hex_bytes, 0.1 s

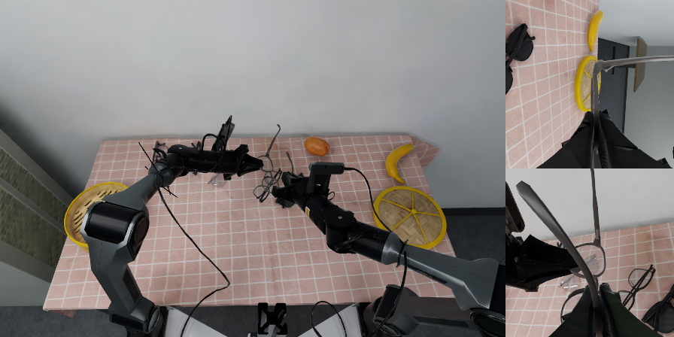R 79 651 412, -37 43 82, 90 37 22, 3. L 7 702 487, 90 39 20, 39 -92 2, 4. Camera 923, -1 83 56, 100 1 0

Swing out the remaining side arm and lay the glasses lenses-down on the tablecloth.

802803804800800800FD97FD8007FE7FF7FE7F7FFF
